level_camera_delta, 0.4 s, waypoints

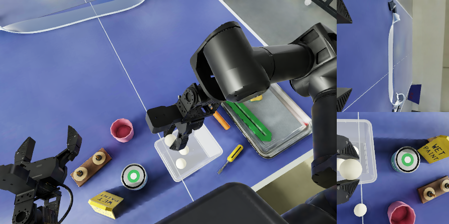R 9 585 180, -26 95 -15, -43 3 90, 39. L -347 524 195, -28 28 92, 95 -3 30, 108. Camera 756, 0 90 43, 100 0 0

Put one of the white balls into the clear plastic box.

R602549512518504470489
